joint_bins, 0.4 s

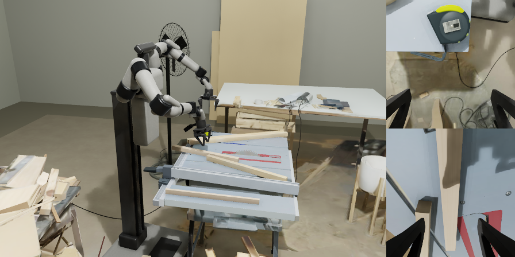R joints -56 28 -86 -118 -54 6 -78, 319 62 82, 23 -1 -97, 11 99 2, 58. L joints -96 95 -115 -92 11 -13 -54, 208 453 154, 3 -17 -99, -99 -15 0, 89. Camera 886 -1646 819, -33 88 -34, 94 35 0

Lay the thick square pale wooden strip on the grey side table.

128 127 127 128 128 129 128 169 128 128 128 128 128 128 128 255
